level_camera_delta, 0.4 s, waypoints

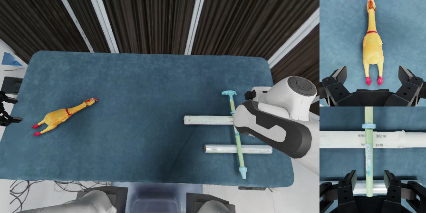R 360 714 209, 0 100 -2, 100 -1 -1, 46. L -579 642 249, 30 94 16, 49 0 -87, 85. Camera 844, -1 92 38, 100 1 0

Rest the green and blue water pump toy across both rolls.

R499403498503500501500 L500500500500500500501
